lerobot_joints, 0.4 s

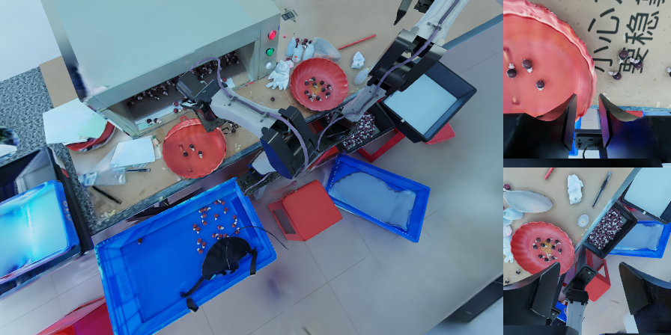R joints -65 85 110 -87 -6 -10, 127 -416 316, 28 -38 -88, -80 -60 0, 87. L joints 19 73 52 -49 6 16, 233 243 106, 36 1 -93, 4 -100 0, 31. Camera -130 302 798, 22 -13 -97, -50 -86 0
{"right_j1.pos": -65.0, "right_j2.pos": 85.2, "right_j3.pos": 110.1, "right_j4.pos": -87.4, "right_j5.pos": -5.5, "right_j6.pos": -10.3, "right_grip.pos": 100, "left_j1.pos": 19.5, "left_j2.pos": 72.8, "left_j3.pos": 51.6, "left_j4.pos": -48.5, "left_j5.pos": 6.2, "left_j6.pos": 16.2, "left_grip.pos": 35}

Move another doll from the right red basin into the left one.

{"right_j1.pos": -65.0, "right_j2.pos": 85.2, "right_j3.pos": 110.1, "right_j4.pos": -87.4, "right_j5.pos": -5.5, "right_j6.pos": -10.3, "right_grip.pos": 100, "left_j1.pos": -19.9, "left_j2.pos": 67.9, "left_j3.pos": 53.8, "left_j4.pos": -58.0, "left_j5.pos": -11.5, "left_j6.pos": -28.0, "left_grip.pos": 41}
